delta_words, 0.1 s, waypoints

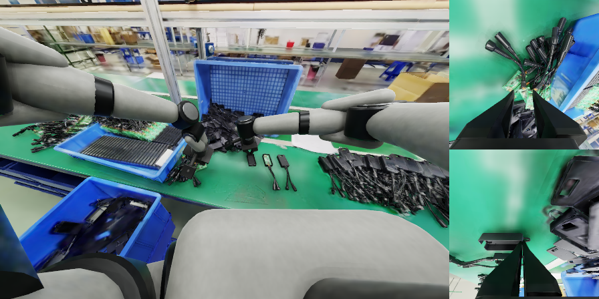R 129 464 424, 26 96 1, -4 0 100, 1. L -119 425 343, -27 94 21, -92 -32 23, 34. Base. Camera 482, 0 72 70, 100 0 0

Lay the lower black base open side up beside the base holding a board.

R right 1 away 2 tipaway 0 open 12 L left 3 down 5 away 6 tipaway 0 close 7 B500500501
